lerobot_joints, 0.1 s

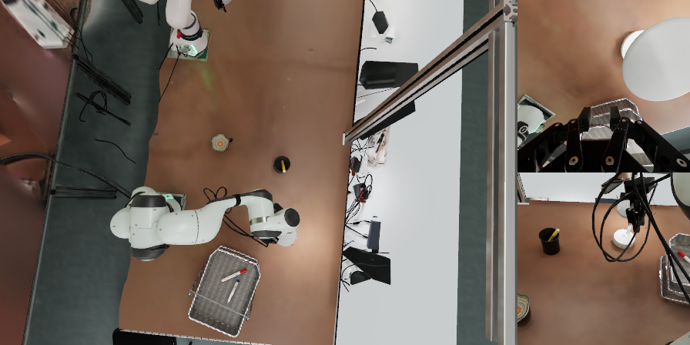R joints 3 12 2 -107 -18 99 -43, 520 -37 241, -25 -27 -93, 82 -57 -5, 31. Camera 498 129 1531, -1 10 -100, 99 11 0
{"j1.pos": 3.5, "j2.pos": 12.0, "j3.pos": 1.8, "j4.pos": -106.7, "j5.pos": -18.2, "j6.pos": 99.2, "j7.pos": -42.6, "grip.pos": 48}

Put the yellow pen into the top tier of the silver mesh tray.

{"j1.pos": 5.0, "j2.pos": 12.9, "j3.pos": 3.3, "j4.pos": -105.6, "j5.pos": -17.8, "j6.pos": 99.8, "j7.pos": -43.2, "grip.pos": 49}
